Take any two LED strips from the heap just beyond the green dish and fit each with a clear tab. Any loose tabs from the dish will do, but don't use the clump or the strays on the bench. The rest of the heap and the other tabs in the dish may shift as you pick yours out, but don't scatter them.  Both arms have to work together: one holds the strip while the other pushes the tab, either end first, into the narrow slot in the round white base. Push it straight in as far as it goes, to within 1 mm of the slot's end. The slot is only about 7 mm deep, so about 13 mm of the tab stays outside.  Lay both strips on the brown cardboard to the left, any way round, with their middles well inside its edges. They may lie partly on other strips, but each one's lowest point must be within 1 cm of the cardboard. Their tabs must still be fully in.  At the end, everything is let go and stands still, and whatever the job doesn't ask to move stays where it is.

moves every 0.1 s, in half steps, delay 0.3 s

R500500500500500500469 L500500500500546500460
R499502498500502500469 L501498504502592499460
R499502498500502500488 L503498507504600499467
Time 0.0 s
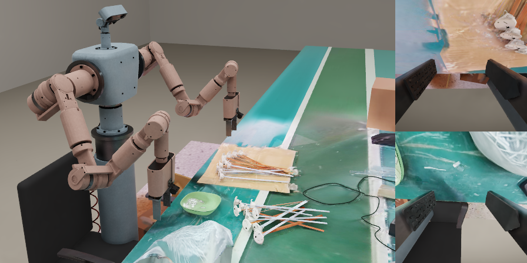C520 R470694586498600502470501405082e422659581 L546692776502600499464500407082e497659771

Re491492482 L503498507504554499479
Re491492482 L503498507502510499491
R498500494 L502498506
L502496506
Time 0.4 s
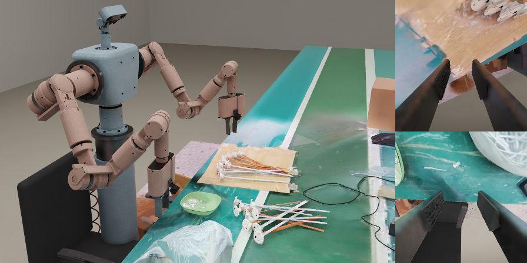C520 R471694586498600503469502405053e422659581 L546692775501600499417500444029e498661777

L501496504
L501498504
hold
hold
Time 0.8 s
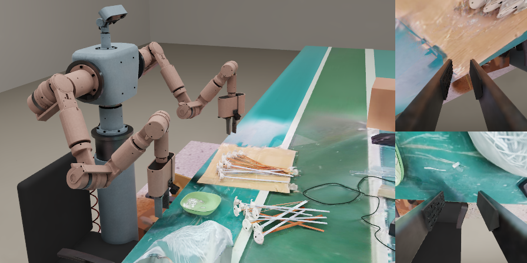C520 R470694585498600502469501405053e421658579 L546692775501600499417500444027e499662778

hold
R508500504499498498500e503498501
R533502509498496494500e510494503
R564502517495496487500e517488504
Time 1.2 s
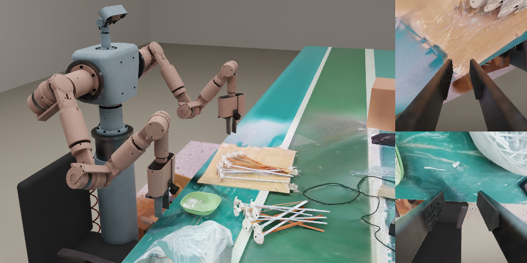C520 R470694586498600502469502405053e421658579 L546692775501600499417501444027e499662778

R592500528495494481500e524482506
R613498539493490477500e531476508
R629494548492488473500e536470510
R634492556493488471500e538466509
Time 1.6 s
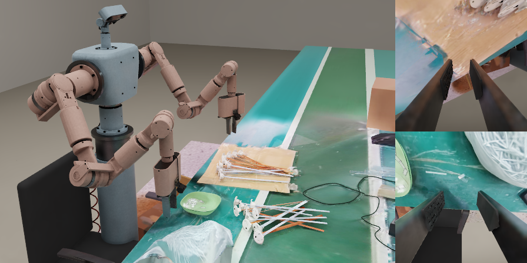C520 R480694588505600500471501404053e423656579 L546692775501600499417501444027e499662778

R637486564492488469500e538462509
R632482566492486469500e538460509
R623480565493486471500e535460508
R607480562494488472500e531460508
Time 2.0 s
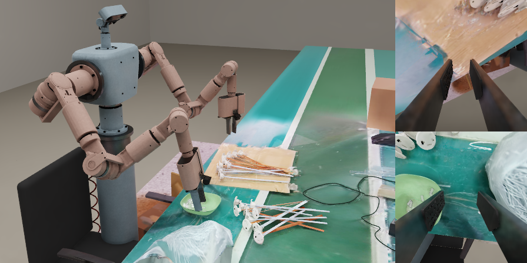C520 R510693600528596495479501402053e431649581 L546692775501600499417501444027e499662778

R591480555495488474500e526464507
R573482545496490478500e521470505
R553486533496494484500e517476504
R529490519497496493500e512484504
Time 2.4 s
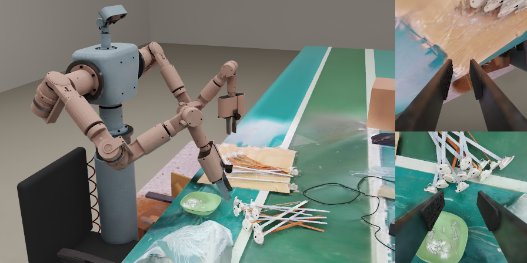C520 R531690611546589495487501401053e437642583 L546692775501600499417501444027e499662778

R511494507e504494500
hold
hold
hold
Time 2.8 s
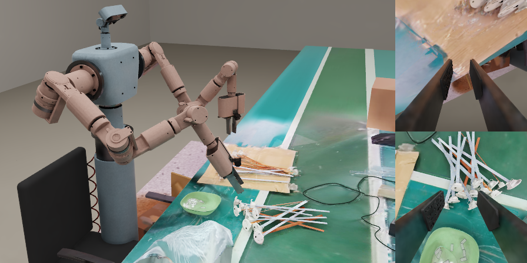C520 R541687617554584495491500400053e440638584 L546692775501600499417501444027e499662778

hold
R509510501e500504504
R529536504502502499500e506512521
R546564508e510522539
R547584510500504500500e512526549
R536582510e511522547
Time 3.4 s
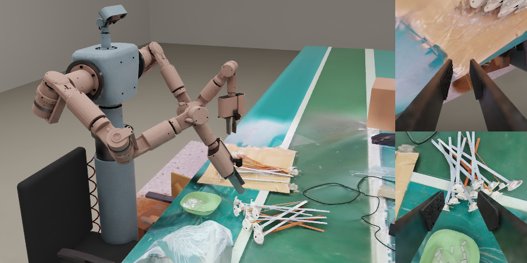C520 R543689617554584495491500400053e441638585 L546692775501600499417501444027e499662778

R519558510e506514532
R505526507e503506514
R501506504
hold
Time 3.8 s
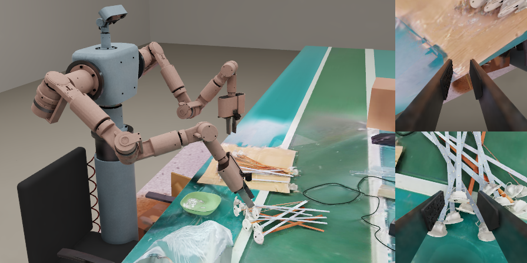C520 R551704618555584494489500401053e443642593 L546692775501600499417501444027e499662778

hold
hold
hold
R500500500498500501460
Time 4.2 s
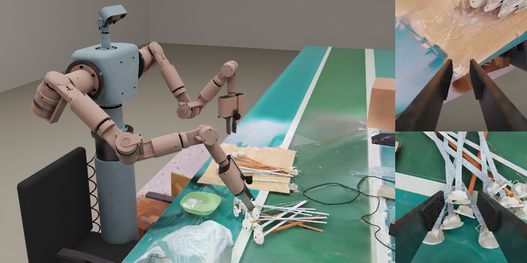C520 R552706619554584494489501401053e443643595 L546692775501600499417501444027e499662778

R500500500498500501460
R498502501500500500462
R500500500500500500462
R499502498500500500462
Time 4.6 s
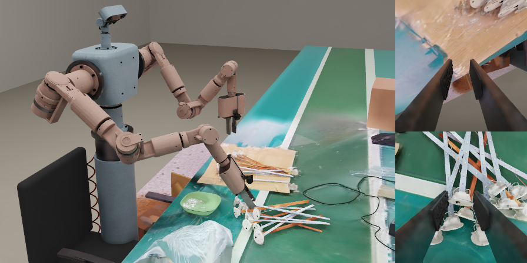C520 R552706619554584494489500401039e443643595 L546692775501600499417501444027e499662778

R500500500
hold
hold
hold
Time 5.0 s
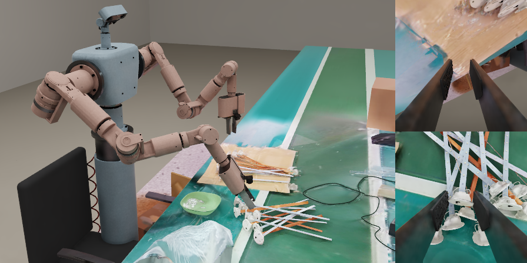C520 R552706619555584494489500401039e444642595 L546692775501600499417501444027e499662778

R502466499e506486493
R501406497e515460484
R500392496e516454481
R503438497e509474490
R504484499
hold
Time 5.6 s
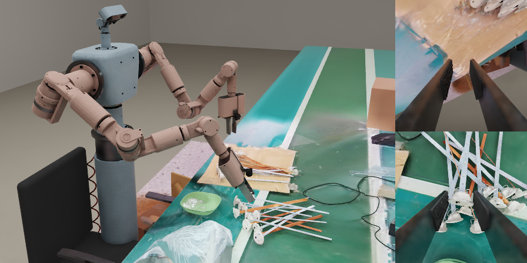C520 R552692619554584494489500401039e445639593 L546692775501600499417501444027e499662778

hold
hold
hold
R493498515504502500490e500504504
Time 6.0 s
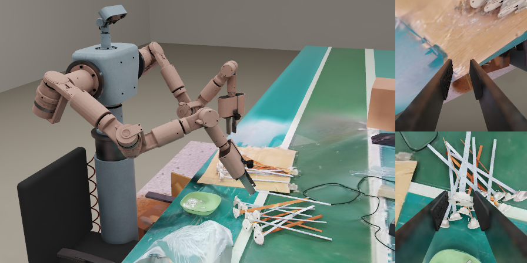C520 R552690619554584494489500401039e446637593 L546692775501600499417501444027e499662778

R474490557511506502490e500516517
R448482601518510504490e500528534
R428470632523512504490e499538549
R413462631526516505490e498542556
R406456621527520505490e495542560
R411456598525520503490e493538554
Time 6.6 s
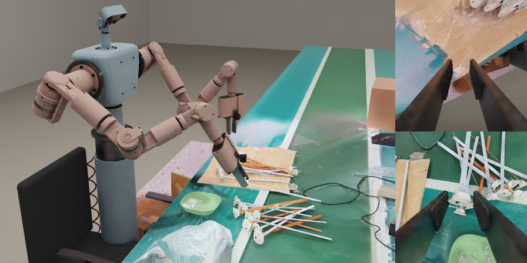C520 R542686636552585500481512403039e446641598 L546692775501600499417501444027e499662778

R429464567520518501490e493530545
R456478538513512500490e493520528
R482492515504504500490e498508511
R497498503
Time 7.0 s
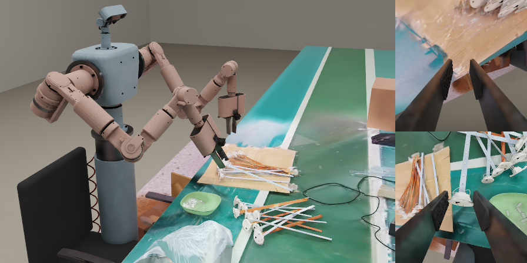C520 R524678656550586508465528411039e445648608 L546692775501600499417501444027e499662778

hold
hold
hold
L505500496499502498500e500500500
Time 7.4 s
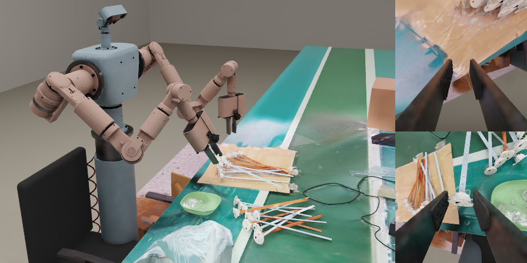C520 R522677658550586508464530412039e444650611 L546692775502600499417501444027e499662778

L518500487498512494500e501500504
L536500470496526489500e505500507
L552500451494538483500e505500509
L560500433492550479500e507500512
L561500413489558476500e508500516
L558498393486566475500e508500516
L551494374484572474500e511500517
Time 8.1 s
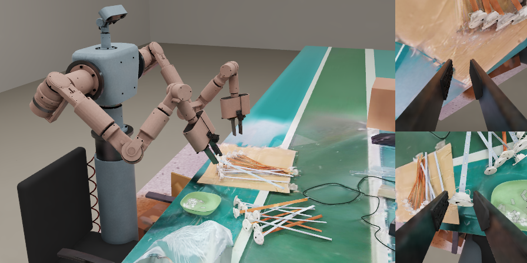C520 R522677658550586508464530412039e445650611 L556691765513599492406510469027e500661780

L536492356481574473500e510500522
L516490342479576472500e510500522
L493488338476576471500e508502522
L469486339475574473500e508502522
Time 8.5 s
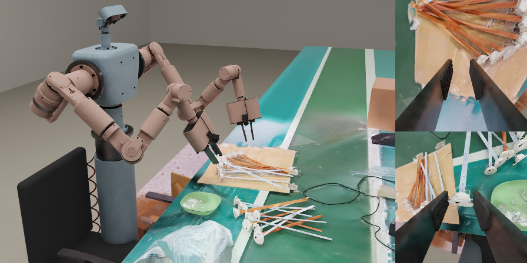C520 R522677658550586508464530412039e445650611 L567690738523593470406529519027e502661783

L451484341471572475500e510498522
L436484351468566478500e509500524
L425482368467558480500e508500522
L420480383466552483500e508500522
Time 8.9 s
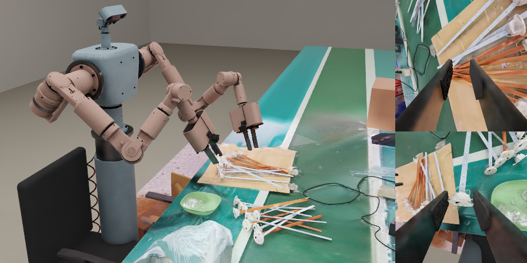C520 R522677658550586508464530412039e445650611 L562686703516579441438555557027e504661788

L420480400467544485500e508498521
L425480415468534489500e508498521
L435482430471526492500e507498519
L447484445474520493500e506498515
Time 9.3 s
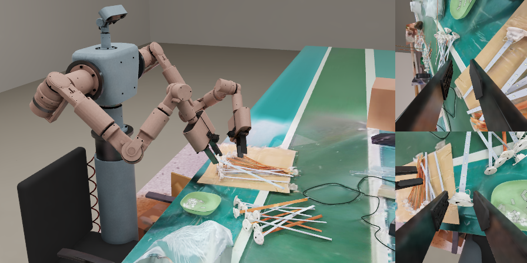C520 R522677658550586508464530412039e445650611 L545681677499560420472577558027e506661792

L459486458476514494500e503500514
L468490467479510495500e502500512
L476494477484506497500e502500510
L486498486491502499500e503500507
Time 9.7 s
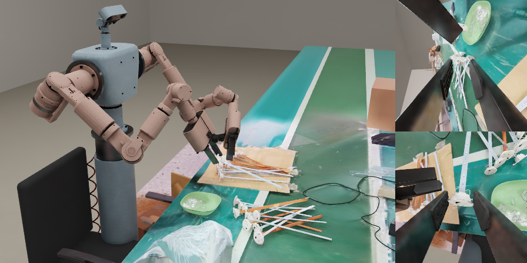C520 R522677658550586508464530412039e445650611 L533677664488543410486589544027e507661796

L493498492495502498500e501498504
Le501500502
hold
hold
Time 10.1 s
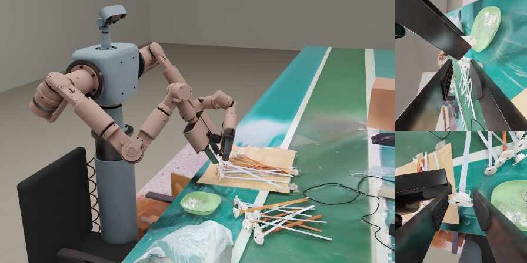C520 R522677658550586508464530412039e445650611 L530676661486535407490592537027e507661797

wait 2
L500506483e498498484
L498518449498502501500e494496451
L495520440e493494443
L494506466e497496469
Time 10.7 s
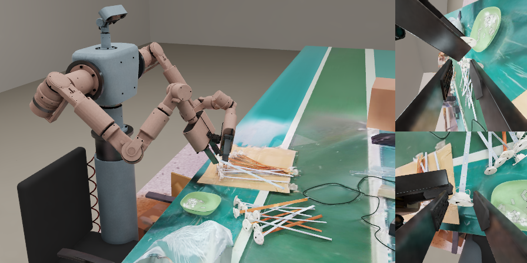C520 R522677658550586508464530412039e445650611 L530677660486536408490592537027e507661795

L496498491
hold
hold
hold
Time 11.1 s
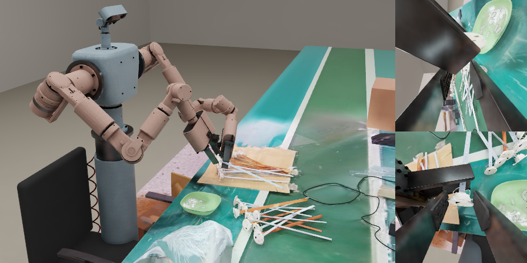C520 R522677658550586508464530412039e445650611 L529679652485534407490593536027e506660789

L502500499500500500474
L500500500500500500474
L500500500500500500495
hold
hold
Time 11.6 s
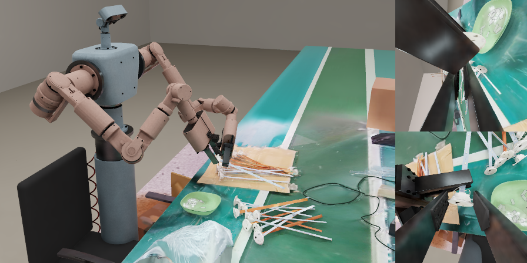C520 R522677658551586508464530412039e445650611 L529680652485535407490593536002e506660789

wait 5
R501500502500500500514
R500500500500500500509
hold
hold
hold
